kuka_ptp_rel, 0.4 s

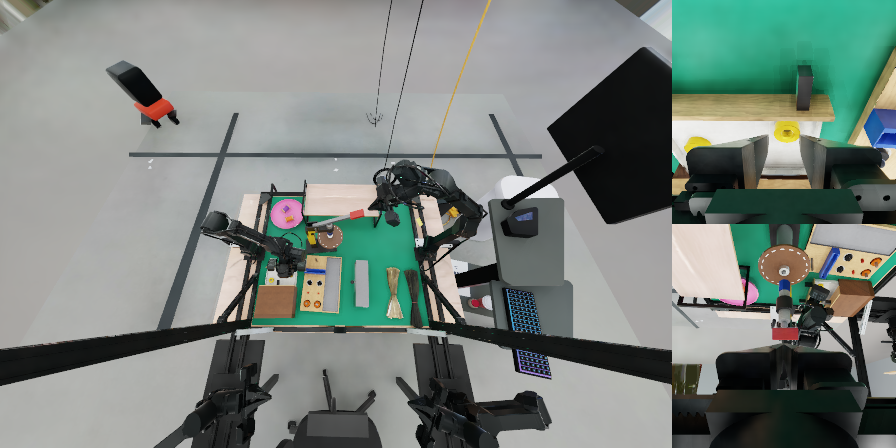R joints -20 87 114 -73 -19 -18, 65 -111 397, -7 74 -67, -100 -10 0, 0. L joints -13 83 37 -38 23 76, -116 261 34, -41 1 -91, 0 -100 0, 28. Camera -281 18 1024, 41 0 -91, 1 -100 0

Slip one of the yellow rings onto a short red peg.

L: PTP_REL {A1 -0.04, A2 1.91, A3 -1.01, A4 2.88, A5 0.10, A6 -0.04}
L: GRIP(38.2)
